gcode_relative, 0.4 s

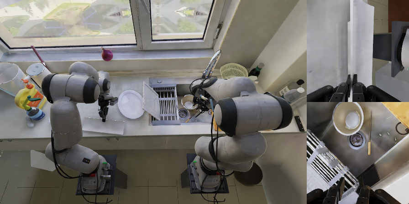R 384 -331 106, 12 28 -95, -70 -65 -28, 31. L 323 338 39, -71 8 -70, -69 9 72, 7. Camera -168 -44 1180, 49 1 -87, -1 -100 -2

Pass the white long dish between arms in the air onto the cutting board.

T1 G91 G1 X0.0 Y0.0 Z0.0 A0.0 B0.0 C0.0 S30.2
T2 G91 G1 X0.3 Y-0.2 Z34.1 A0.5 B6.9 C0.1 S0.0
